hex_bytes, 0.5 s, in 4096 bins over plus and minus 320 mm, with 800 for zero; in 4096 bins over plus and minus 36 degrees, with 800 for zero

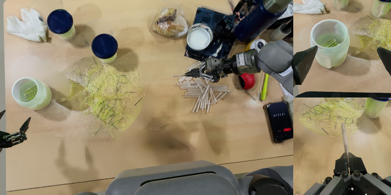R 147 894 235, -78 62 -2, -12 -12 99, 5. L -430 838 83, 22 59 78, 97 -1 -26, 88. Camera 1046, 0 99 17, 100 0 0

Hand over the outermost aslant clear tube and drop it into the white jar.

A6C7989897F28C89EAFFF800800800800800800000
